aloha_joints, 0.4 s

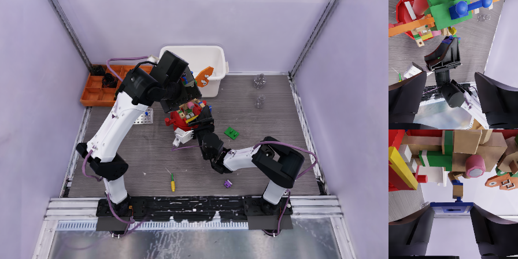R joints 55 98 37 62 41 -94, 344 -46 202, 97 25 2, -3 4 100, 62. L joints -46 105 138 -84 -11 -60, 287 24 363, 58 -31 -75, 18 -85 49, 86. Camera -171 7 968, 49 -1 -87, -1 -100 0
[-0.795, 1.825, 2.413, -1.463, -0.189, -1.056, 0.99, 0.953, 1.718, 0.645, 1.086, 0.721, -1.639, 0.71]

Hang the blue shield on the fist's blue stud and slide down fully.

[-0.795, 1.825, 2.413, -1.463, -0.189, -1.056, 1.00, 0.955, 1.699, 0.675, 1.065, 0.723, -1.628, 0.54]
